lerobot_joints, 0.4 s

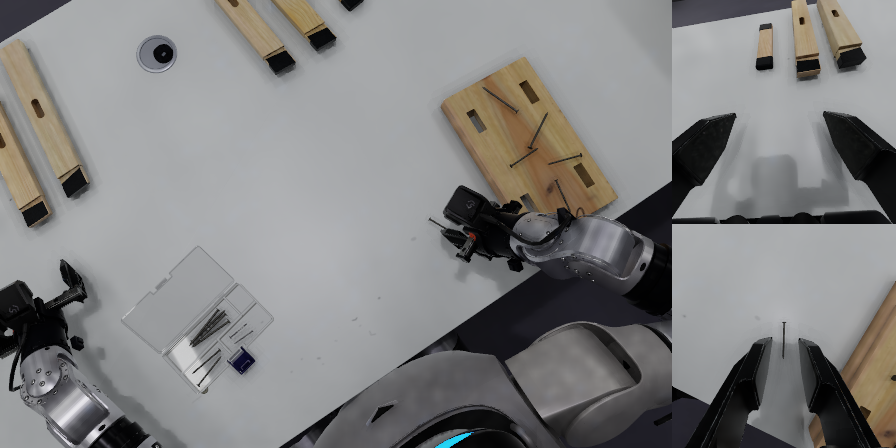R joints 39 -62 -16 -49 65 58 -8, 161 -209 41, 48 19 -86, 39 -92 2, 25. L joints -25 27 7 28 -5 30 -20, 415 278 32, 84 -1 -53, -8 -99 -10, 85. Camera 142 -9 773, 14 -10 -98, -58 -81 0
{"right_j1.pos": 39.2, "right_j2.pos": -61.9, "right_j3.pos": -16.2, "right_j4.pos": -48.6, "right_j5.pos": 65.5, "right_j6.pos": 57.5, "right_j7.pos": -8.3, "right_grip.pos": 30, "left_j1.pos": -25.4, "left_j2.pos": 27.4, "left_j3.pos": 7.3, "left_j4.pos": 28.0, "left_j5.pos": -5.2, "left_j6.pos": 29.6, "left_j7.pos": -19.5, "left_grip.pos": 100}

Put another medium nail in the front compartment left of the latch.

{"right_j1.pos": 40.1, "right_j2.pos": -61.7, "right_j3.pos": -15.8, "right_j4.pos": -47.8, "right_j5.pos": 65.3, "right_j6.pos": 57.6, "right_j7.pos": -7.6, "right_grip.pos": 31, "left_j1.pos": -25.4, "left_j2.pos": 27.4, "left_j3.pos": 7.3, "left_j4.pos": 28.0, "left_j5.pos": -5.2, "left_j6.pos": 29.6, "left_j7.pos": -19.5, "left_grip.pos": 100}
